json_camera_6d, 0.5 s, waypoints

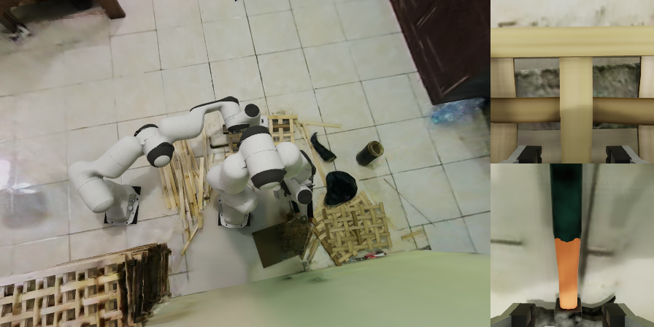R 241 126 1497, -7 -7 100, -96 26 -5, 46. L 30 -187 1575, 0 21 98, 100 -2 1, 45. Camera 1538, 0 -26 -97
{"right": {"position": [0.241, 0.126, 1.497], "rotation": [0.259, 0.962, 0.087, -0.963, 0.264, -0.046], "gripper": 0.046}, "left": {"position": [0.030, -0.187, 1.575], "rotation": [-0.025, -0.977, 0.212, 1.000, -0.023, 0.010], "gripper": 0.045}}

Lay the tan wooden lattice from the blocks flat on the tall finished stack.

{"right": {"position": [0.243, 0.131, 1.523], "rotation": [0.259, 0.964, 0.061, -0.962, 0.263, -0.073], "gripper": 0.047}, "left": {"position": [0.032, -0.186, 1.589], "rotation": [-0.027, -0.977, 0.209, 1.000, -0.026, 0.005], "gripper": 0.045}}
